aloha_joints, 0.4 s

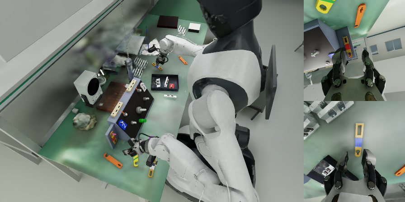R joints -64 -51 81 -80 -52 20 77, 466 -442 53, 29 -8 -95, -32 -95 -2, 42. L joints 136 -46 -97 -135 -114 -26 28, 309 362 149, 79 13 -60, 2 97 24, 45. Camera 48 628 995, 26 -56 -79, -91 -41 0
[2.365, -0.808, -1.687, -2.351, -1.981, -0.457, 0.483, 0.38, -1.113, -0.894, 1.416, -1.389, -0.910, 0.353, 1.337, 0.35]

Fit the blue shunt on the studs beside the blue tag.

[2.365, -0.808, -1.687, -2.351, -1.981, -0.457, 0.483, 0.38, -1.007, -0.864, 1.317, -1.265, -0.852, 0.351, 1.343, 0.34]
